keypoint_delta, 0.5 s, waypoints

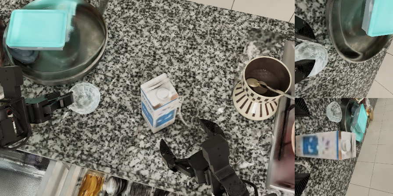R 82 905 312, -43 43 79, 88 0 48, 105. L -241 981 437, 42 68 61, 90 -40 -18, 40. Camera 1062, 0 91 40, 100 0 0

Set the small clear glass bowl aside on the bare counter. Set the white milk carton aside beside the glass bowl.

R491502514497499494494499499 L491503508500504496500506493
